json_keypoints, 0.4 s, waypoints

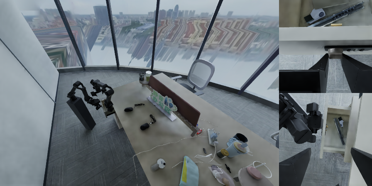R 93 -117 138, 16 21 -97, 81 -58 1, 70. L 110 -27 -143, 43 -36 -83, -66 -75 -2, 18. Camera -640 -915 991, 72 23 -66, 31 -95 0
{"right": {"points": [74.2, -142.4, 253.3, 56.8, -91.3, 137.1, 129.7, -143.7, 137.9]}, "left": {"points": [57.6, 15.8, -43.8, 96.9, -41.4, -143.6, 122.2, -13.1, -142.7]}}

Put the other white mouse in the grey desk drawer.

{"right": {"points": [74.1, -142.5, 253.4, 56.6, -91.2, 137.2, 129.8, -143.9, 138.0]}, "left": {"points": [111.9, -33.9, -56.2, 164.7, -100.2, -142.8, 186.3, -75.8, -142.1]}}
